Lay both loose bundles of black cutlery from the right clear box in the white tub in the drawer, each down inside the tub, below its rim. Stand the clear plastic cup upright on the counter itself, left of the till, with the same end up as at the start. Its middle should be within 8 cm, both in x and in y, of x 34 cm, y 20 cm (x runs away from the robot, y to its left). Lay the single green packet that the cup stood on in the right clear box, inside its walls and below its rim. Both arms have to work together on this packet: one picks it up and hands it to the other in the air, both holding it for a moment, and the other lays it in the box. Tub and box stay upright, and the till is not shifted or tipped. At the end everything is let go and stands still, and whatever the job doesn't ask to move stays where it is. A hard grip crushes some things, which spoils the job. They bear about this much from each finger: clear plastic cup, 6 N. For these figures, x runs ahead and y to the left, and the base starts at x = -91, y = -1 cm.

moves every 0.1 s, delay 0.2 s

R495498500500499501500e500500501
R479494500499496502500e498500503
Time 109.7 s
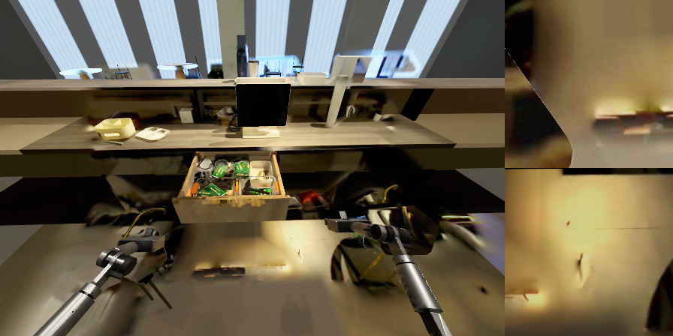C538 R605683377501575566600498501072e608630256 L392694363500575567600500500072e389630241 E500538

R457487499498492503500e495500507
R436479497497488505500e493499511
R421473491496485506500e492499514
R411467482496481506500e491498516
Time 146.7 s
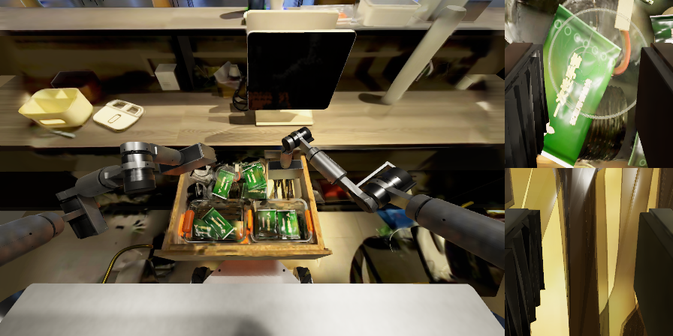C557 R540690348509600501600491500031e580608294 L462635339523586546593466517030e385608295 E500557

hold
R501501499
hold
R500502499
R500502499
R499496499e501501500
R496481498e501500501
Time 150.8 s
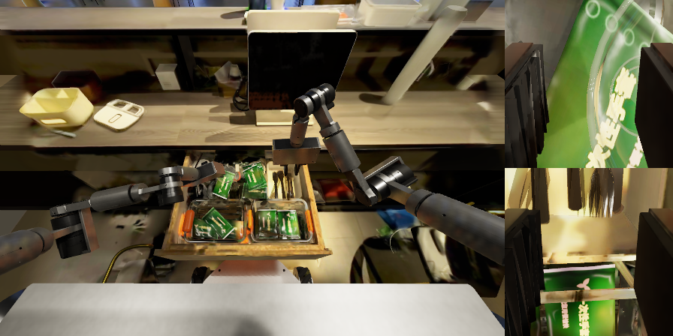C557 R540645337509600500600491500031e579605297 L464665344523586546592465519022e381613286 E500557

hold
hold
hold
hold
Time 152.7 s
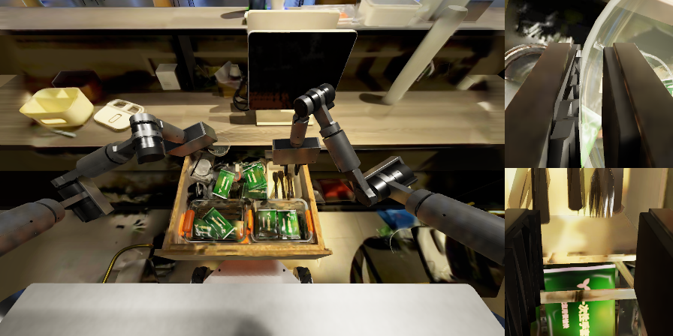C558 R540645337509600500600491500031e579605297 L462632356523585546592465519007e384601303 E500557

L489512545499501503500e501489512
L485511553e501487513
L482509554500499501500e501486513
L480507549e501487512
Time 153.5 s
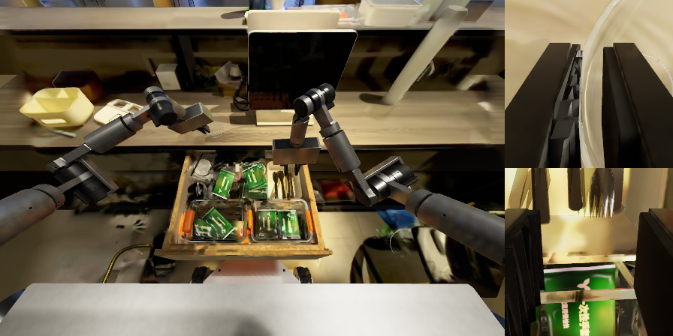C557 R540645337509600500600491500031e579605297 L451640390520587545593469519007e384594310 E500557

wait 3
L500501500
L500503500
L500504500
L500504500
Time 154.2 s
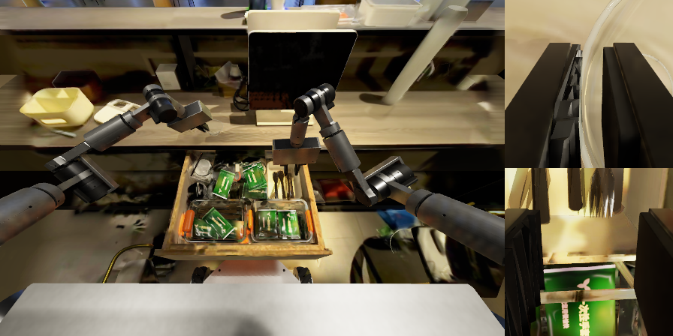C557 R540645337509600500600491500031e579605297 L451639391520587546593468519007e384593310 E500557

L500503500
L500504500
L500503500
L499502499500500500530
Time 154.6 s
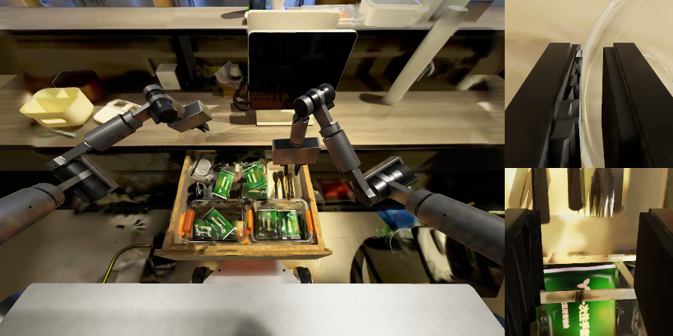C557 R540645337509600500600491500031e579605297 L451640391521586546593468519007e384593310 E500557

L500501499500500500530
L500501500500500500509
hold
hold
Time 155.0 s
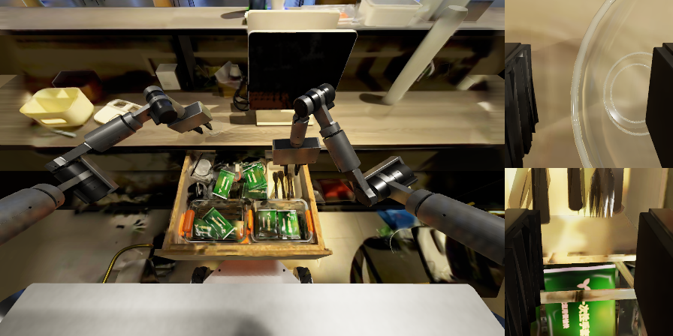C557 R540645337509600500600491500031e579605297 L450640391520587546593468519037e384593310 E500557

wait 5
L498496497500500500536
L497491494500500500536
L497489493500500500513
L497488494
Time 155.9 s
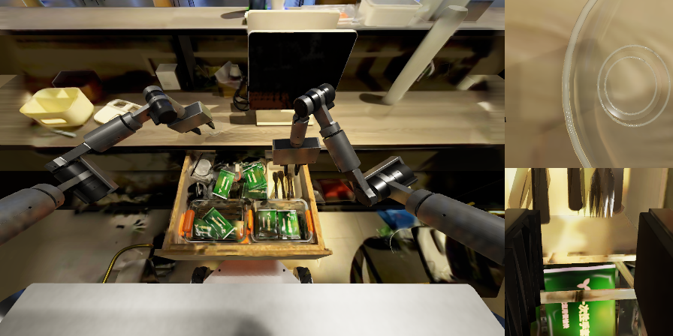C557 R540645337509600500600491500031e579605297 L450638390521586546593468518073e384593310 E500557

L498488494
L498488494
L497489494
L497490495
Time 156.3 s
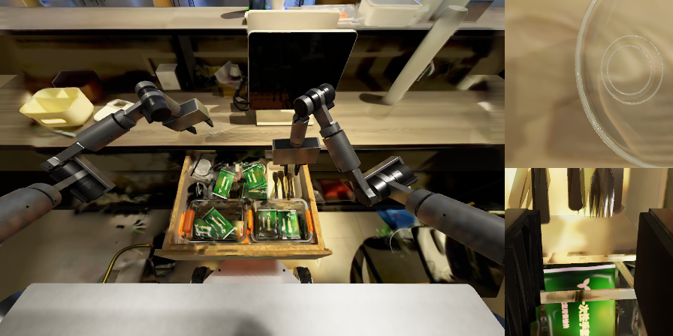C558 R540645337509600500600491500031e579605297 L449634387520587546593469518073e382593310 E500557

L499495497
hold
hold
hold
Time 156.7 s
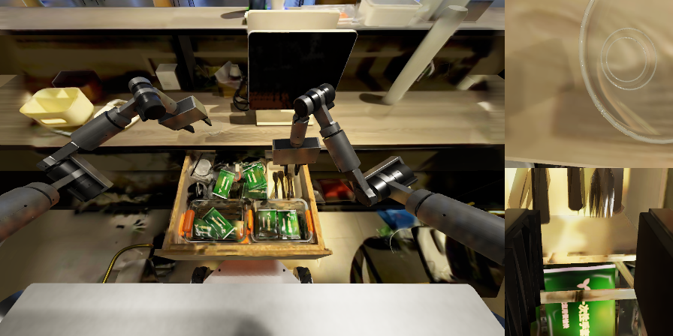C558 R540645337509600500600491500031e579605297 L448631386520586546593469518073e382592310 E500557

L510510486495503502500e508501502
L533530451485512509500e528504505
L554543412477524515500e549505506
L555539392475531519500e559505504
L540526399478530519500e556502501
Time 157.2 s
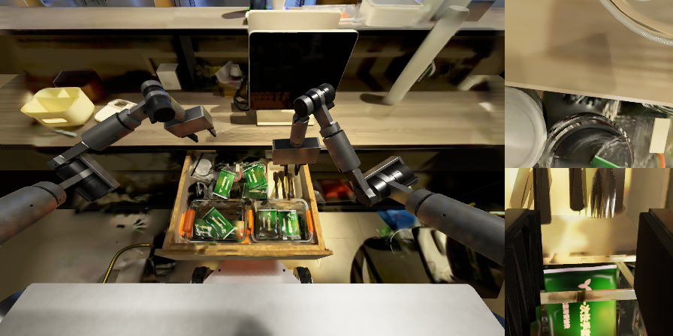C558 R540645337509600500600491500031e579605297 L459642366514596524598484507073e391593311 E500557

L522511434486521513500e539500499
L508503475495508505500e516500500
L502501496
hold
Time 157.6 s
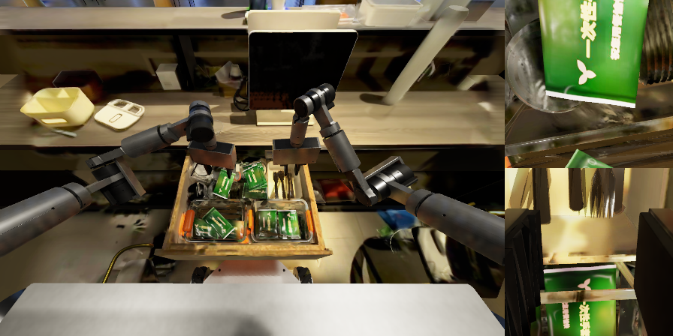C558 R540645337509600500600491500031e579605297 L470649337500600501598501479073e407594311 E500557

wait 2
L500521498e498508494
L499559493e494522483
L494568490e492525480
L494537492e496513489
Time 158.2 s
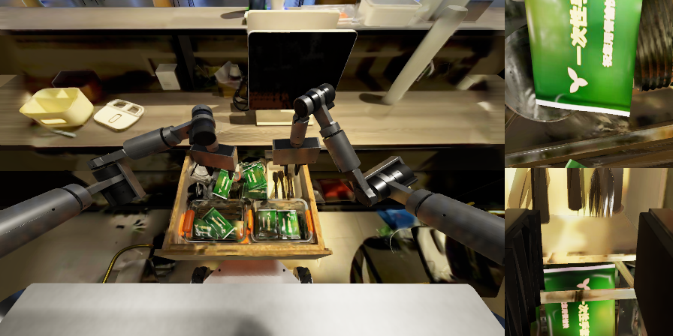C558 R540645337509600500600491500031e579605297 L471659337500600502598500479073e407596309 E500557

L498509497
hold
hold
hold
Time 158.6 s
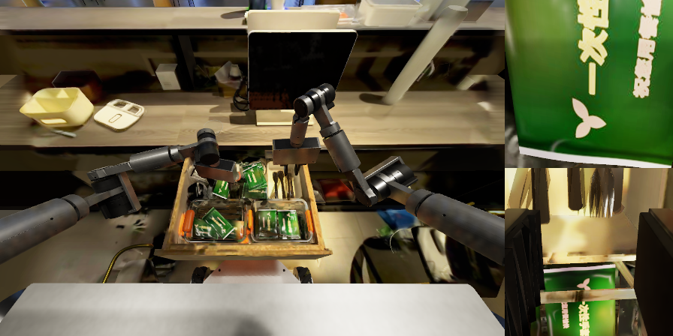C558 R540645337509600500600491500031e579605297 L469669334499600500598501480073e405600305 E500557

R500500500500500500540 L500503499
R500500500500500500540 L501504499
R500501500500500500517 L501505499
L501504499500501500500
L501504499
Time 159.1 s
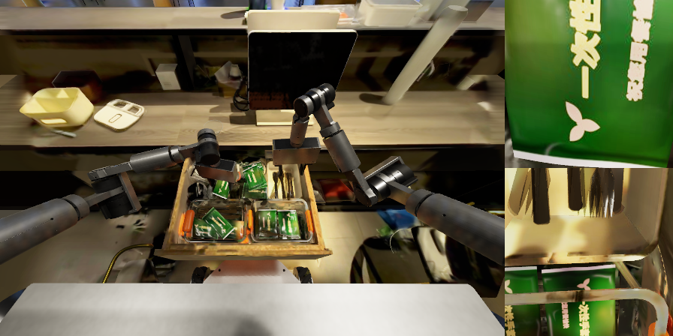C558 R540645337509600500600491500071e579605297 L469669335499600501598501479073e405600305 E500557

Re494502495 L500504499
Re493502494 L500504498
L500503499
L500503500
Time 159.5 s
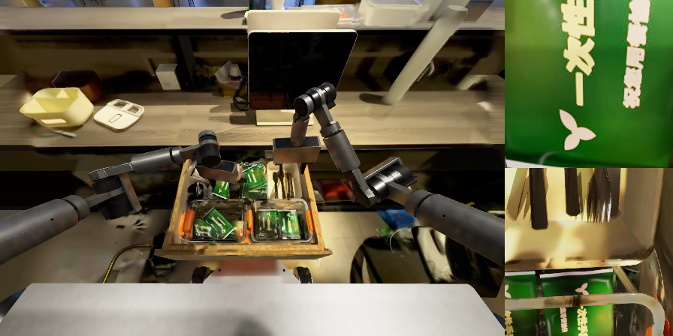C558 R539645338508600501600492500072e578605297 L470670334499600501598501479073e406601305 E500557

L500503500
L500504499
L500504499
L500504499
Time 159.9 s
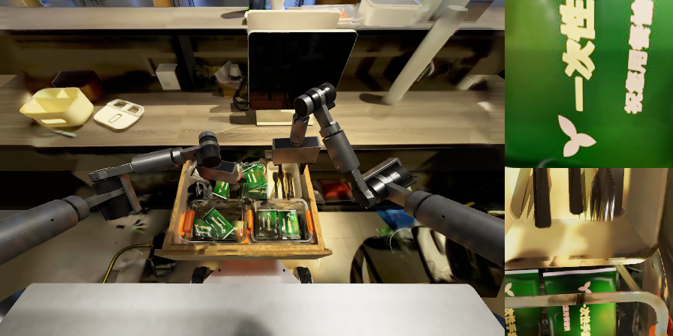C558 R540645338509600501600491499072e578605296 L470671335499600501598501479073e406601305 E500557

L500503500
L500503500
Re495502495 L500503499
Re495502495 L500502499499501500485
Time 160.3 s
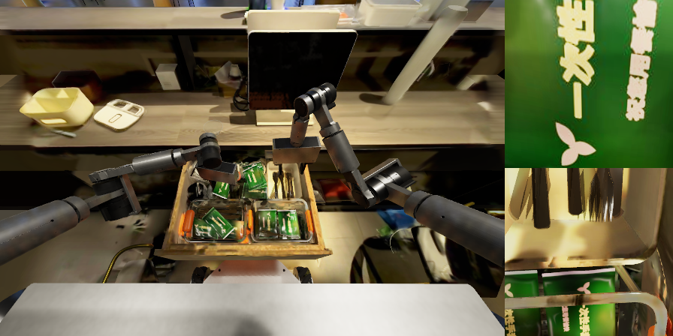C558 R540645338509600501600491499072e577606296 L470673335499600501598501479073e406601305 E500557

L500501500499501500485
L500501500500500500493
L500501500500500500495
L500501500500500500495
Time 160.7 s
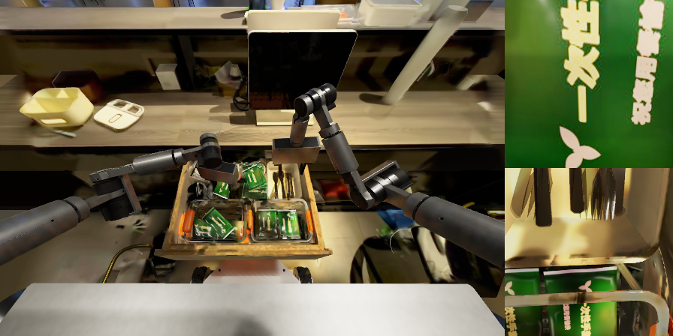C558 R539645337508600500600492500072e576606295 L470673335499600501597501477063e406601304 E500557

L500500500500500500495
L500500500500500500506
L500501499
hold
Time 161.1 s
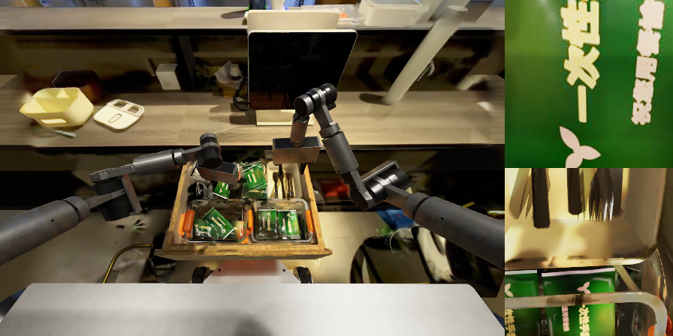C558 R540645338509600501600491499072e576606295 L470673335499600501597501477063e406601304 E500557

hold
hold
hold
L502484500e501495505
L503448501499499500500e503484515
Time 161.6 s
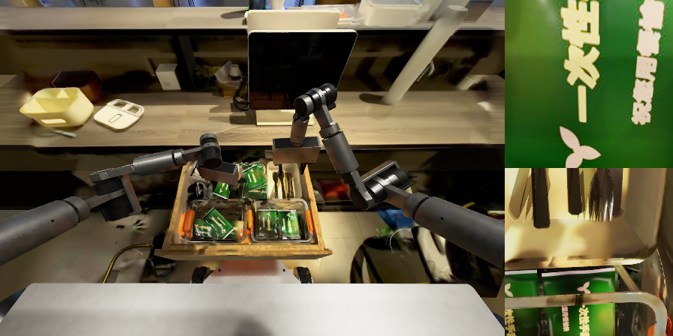C558 R540645338509600501600491499072e576606295 L470673334500600501597501477063e406601305 E500557

L502421502e504476521
L500434502501501499500e503479518
L501471502e501490508
L501495501
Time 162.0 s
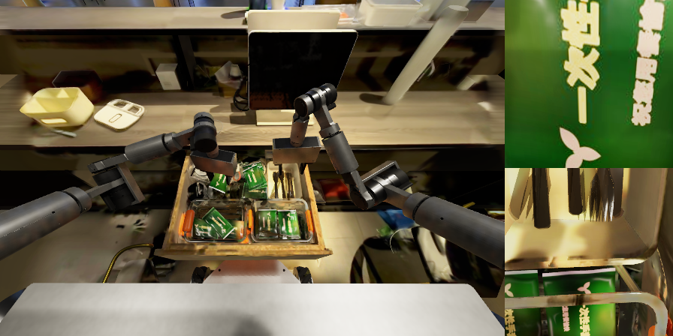C558 R540645338509600501600491499072e576606295 L470648334499600500597501477063e407595310 E500557

L500500500
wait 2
L504502497499500498500e499503498
L515504488497500492500e496509494
L529506477493500484500e492516488
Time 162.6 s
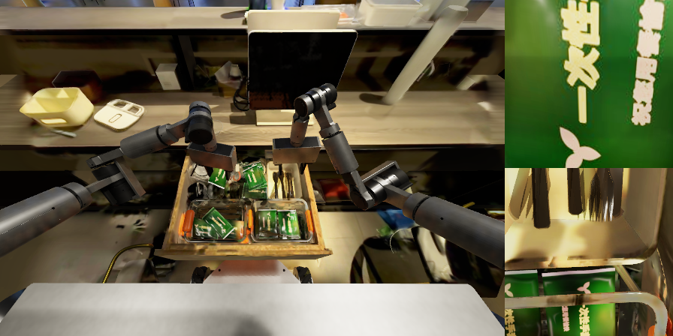C558 R540645338509600501600491499072e576606295 L471647334500600500597500477063e407595310 E500557

L540503470490500477500e489523482
L547496466489499471500e486528476
L550485467488496467500e483530470
L546472473488492465500e481531465
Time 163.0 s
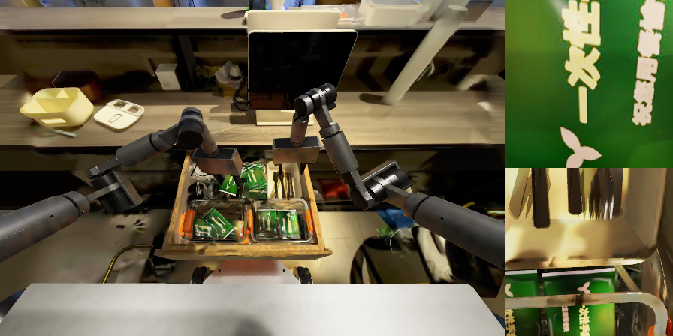C558 R540645338509600501600491499072e576606295 L487648323532594488592466480063e402602303 E500557

L538460485489489464500e480530461
L526452498490486464500e480527458
L513448510492484467500e480524457
L499450520494483471500e482519459
